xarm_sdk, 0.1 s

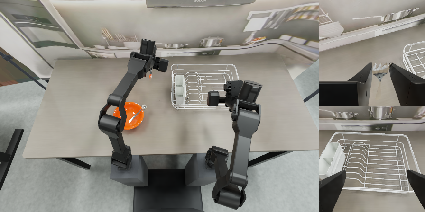R 258 -255 264, 83 2 -56, 3 -100 1, 86. L 480 77 240, 75 -13 -64, -25 -96 -10, 20. Camera -163 26 909, 48 2 -88, -1 -100 -2
right.set_servo_cartesian([258.1, -254.9, 264.5, 179.4, -55.6, 2.3])
right.set_gripper_position(848)
left.set_servo_cartesian([479.7, 76.8, 240.0, -171.1, -49.4, -21.3])
left.set_gripper_position(199)

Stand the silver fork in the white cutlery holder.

right.set_servo_cartesian([258.1, -255.0, 264.3, 179.4, -55.5, 2.3])
right.set_gripper_position(845)
left.set_servo_cartesian([479.2, 30.2, 278.1, -177.5, -61.6, -17.4])
left.set_gripper_position(137)
